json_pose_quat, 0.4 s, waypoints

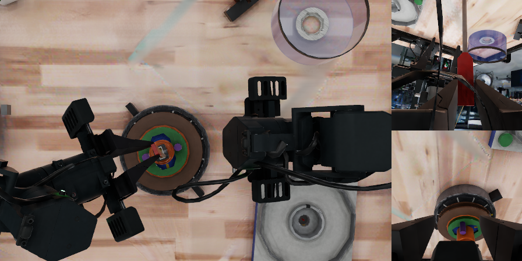R -8 -80 176, 0 33 -94, -100 -4 -1, 52. L -26 67 282, 27 -75 -60, 89 43 -13, 14. Camera 4 6 856, 0 0 -100, 1 -100 0
{"right": {"position": [-0.008, -0.080, 0.176], "rotation": [0.122, -0.713, 0.681, 0.118], "gripper": 0.052}, "left": {"position": [-0.026, 0.067, 0.282], "rotation": [0.343, 0.453, 0.773, -0.283], "gripper": 0.014}}

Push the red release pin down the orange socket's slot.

{"right": {"position": [-0.008, -0.079, 0.176], "gripper": 0.051}, "left": {"position": [-0.038, 0.071, 0.266], "rotation": [0.369, 0.517, 0.727, -0.260], "gripper": 0.000}}
